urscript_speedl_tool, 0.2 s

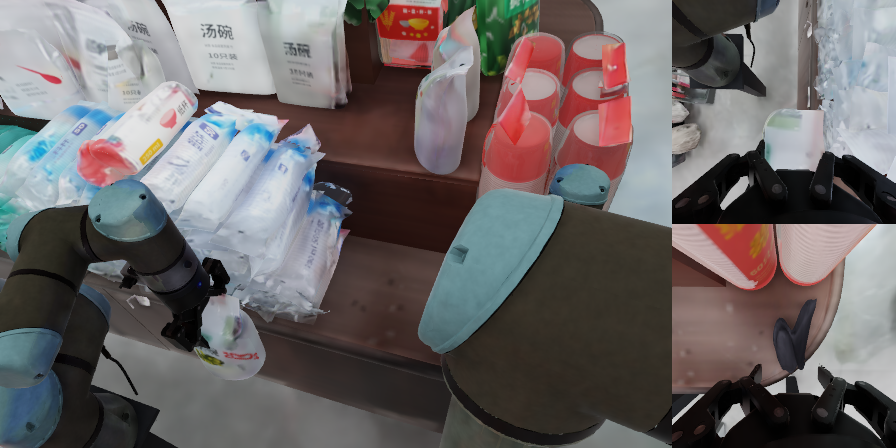R 252 854 424, -4 99 -11, 94 0 -34, 88. L -319 693 357, 0 100 0, 33 0 94, 72. Camera 980, -12 78 61, 99 16 0

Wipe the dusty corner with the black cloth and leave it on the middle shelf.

speedl(in_tool([0.000, 0.000, 0.014, -0.01, -0.02, -0.05]), a=5) # right
rq_move(0) # right
speedl(in_tool([0.000, 0.000, 0.000, 0.00, 0.00, 0.00]), a=5) # left
rq_move(154) # left
